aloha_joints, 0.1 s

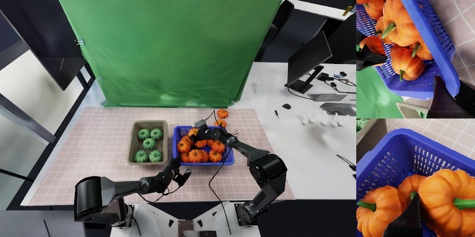R joints 23 103 -65 30 22 -34, 402 -76 93, 47 41 -78, 56 -82 -9, 76. L joints -68 83 -36 73 32 1, 225 43 92, 66 -28 -70, -52 50 -69, 18. Camera -68 57 852, 62 -3 -78, -1 -100 3
[-1.185, 1.455, -0.631, 1.269, 0.557, 0.013, 0.18, 0.403, 1.790, -1.137, 0.532, 0.377, -0.587, 0.76]

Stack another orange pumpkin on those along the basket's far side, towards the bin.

[-1.185, 1.455, -0.631, 1.269, 0.557, 0.013, 0.13, 0.404, 1.819, -1.129, 0.566, 0.362, -0.629, 0.89]
